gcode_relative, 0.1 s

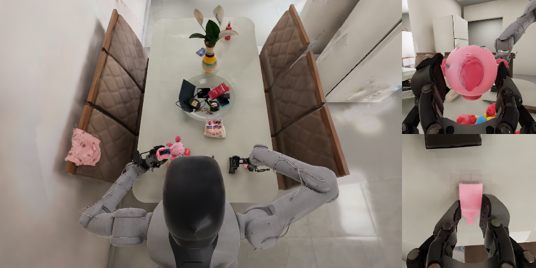R 325 -320 25, 0 3 -100, 99 -15 0, 27. L 347 180 226, 31 -80 52, -93 -36 0, 67. Camera 44 -36 1237, 38 1 -93, 0 -100 -1

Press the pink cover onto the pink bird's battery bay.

T1 G91 G1 X-1.7 Y8.8 Z16.2 A0.3 B0.1 C0.5 S0.0
T2 G91 G1 X0.0 Y0.0 Z0.0 A0.0 B0.0 C0.0 S26.8
